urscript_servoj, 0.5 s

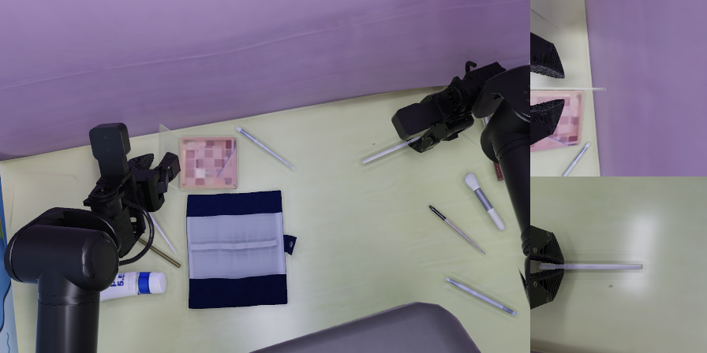R joints -17 -21 2 -56 62 -23 74, 385 -325 22, -5 20 -98, 99 17 -1, 6. L joints -1 20 -11 -108 39 64 14, 443 160 119, 52 -24 -82, -21 -97 15, 26. Camera 177 30 1127, 18 -5 -98, -24 -97 0
servoj([-0.2919, -0.3650, 0.0419, -0.9860, 1.0750, -0.3960, 1.2834]) # right
rq_move(238) # right
servoj([-0.0233, 0.3543, -0.1909, -1.8858, 0.6830, 1.1202, 0.2379]) # left
rq_move(184) # left

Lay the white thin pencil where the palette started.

servoj([-0.1275, -0.2548, -0.0378, -1.3674, 1.0936, -0.1295, 1.4507]) # right
rq_move(255) # right
servoj([0.1738, 0.2864, -0.2058, -2.1600, 0.6861, 1.0577, 0.4702]) # left
rq_move(180) # left
